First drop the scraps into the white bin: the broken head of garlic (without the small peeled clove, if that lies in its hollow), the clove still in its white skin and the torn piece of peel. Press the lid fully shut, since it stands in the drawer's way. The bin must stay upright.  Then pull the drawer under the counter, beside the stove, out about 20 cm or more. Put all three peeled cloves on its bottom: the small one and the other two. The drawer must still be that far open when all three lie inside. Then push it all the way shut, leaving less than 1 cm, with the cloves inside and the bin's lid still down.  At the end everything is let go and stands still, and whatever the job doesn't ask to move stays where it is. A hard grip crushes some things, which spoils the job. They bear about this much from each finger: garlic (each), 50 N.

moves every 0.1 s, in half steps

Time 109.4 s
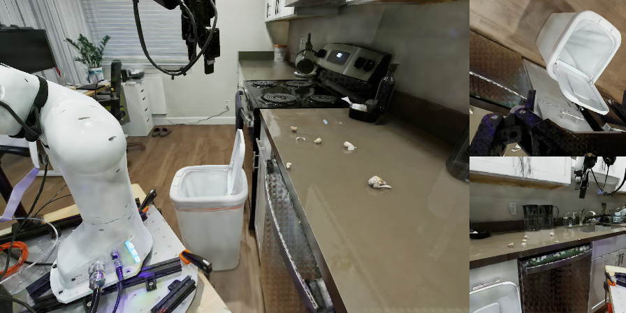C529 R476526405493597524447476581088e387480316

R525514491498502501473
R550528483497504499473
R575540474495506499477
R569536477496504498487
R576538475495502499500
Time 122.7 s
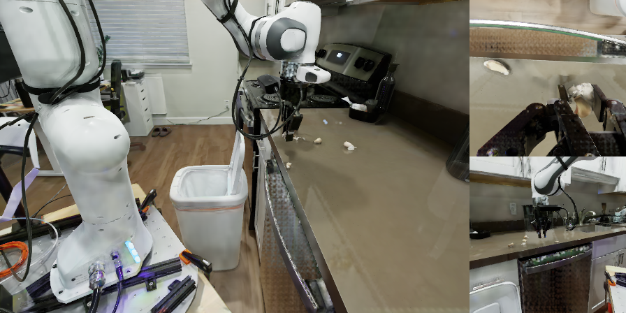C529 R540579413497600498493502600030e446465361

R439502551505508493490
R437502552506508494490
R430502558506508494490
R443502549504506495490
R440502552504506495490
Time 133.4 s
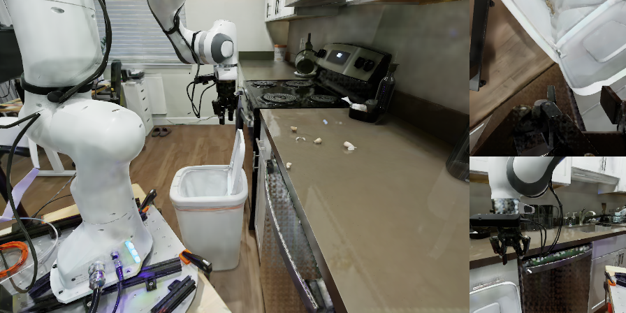C529 R492585468499600499561501579052e439467375

R601448459502512499500
R592462468502512499500
R572476484499508498500
R574482485499508498500
R581486484499508498500
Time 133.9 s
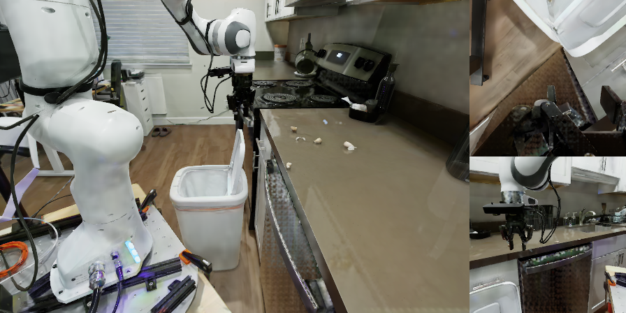C529 R506578459499600500566501575052e441466370

R594488479501510497500
R584492486501508497500
R589498486499508498500
R592502487499508498500
R601506484499508498500
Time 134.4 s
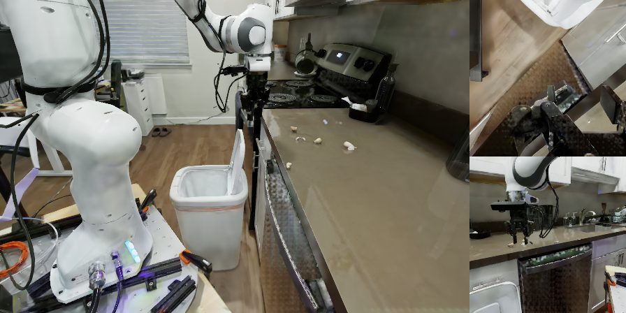C529 R519576452499600500570500572052e443466370

R588506489499506498500
R592508487499508498500
R595506485499508498500
R605506482499508498500
R592506487499506498500
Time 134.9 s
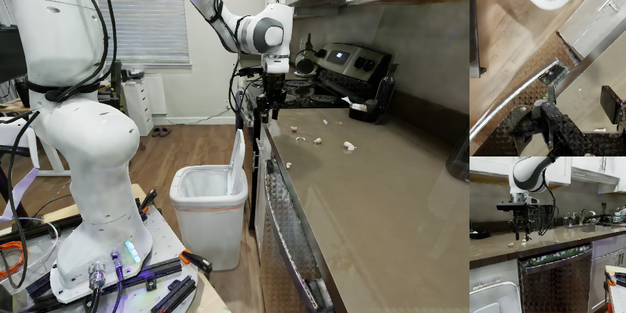C529 R532576446499600501573500568052e448468372

R595506485497508499500
R598508486496508498500
R606508481496508498500
R594508488498506497500
R597510484499506498500
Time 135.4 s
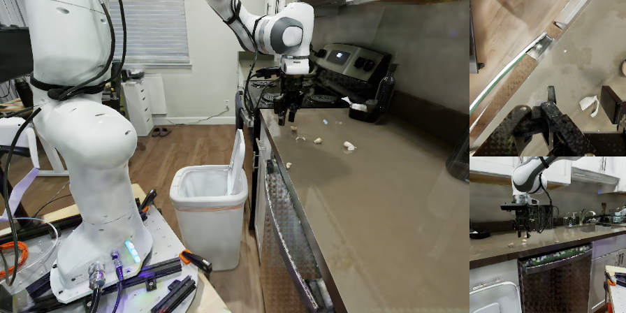C529 R545577440499600501576500565052e453470374

R600508482499508498500
R609508477496508498500
R596508482496508498500
R599510483496508498500
R601510484496508498500
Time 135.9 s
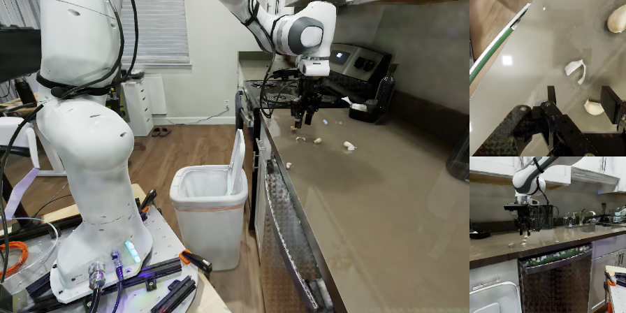C529 R559577434499600501579500561052e460474377

R610510479496508498500
R596510482498506497500
R599512480498506497500
R603512478497506499500
R608512475497508499500
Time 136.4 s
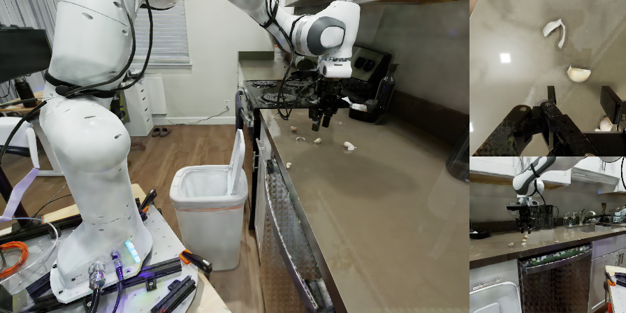C529 R572577427499600501581500558052e467479379

R598512481496506498500
R592514484496506498500
R582514490496506498500
R574512492496504498500
R568512494496504498500
